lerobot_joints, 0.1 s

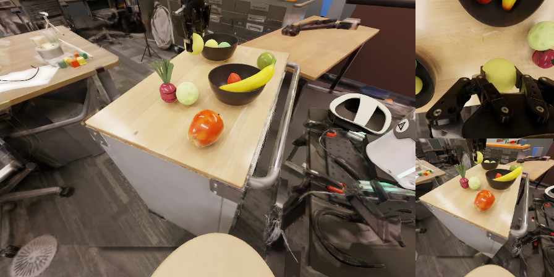R joints -1 18 -1 -103 1 121 6, 636 -22 118, 1 1 -100, 17 99 1, 48. Camera 378 466 310, 27 -61 -75, -92 -40 -1
{"j1.pos": -1.5, "j2.pos": 17.6, "j3.pos": -0.9, "j4.pos": -102.7, "j5.pos": 1.4, "j6.pos": 121.5, "j7.pos": 6.5, "grip.pos": 54}

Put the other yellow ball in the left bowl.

{"j1.pos": 0.1, "j2.pos": 3.3, "j3.pos": -0.3, "j4.pos": -123.5, "j5.pos": 0.7, "j6.pos": 127.7, "j7.pos": 9.8, "grip.pos": 10}
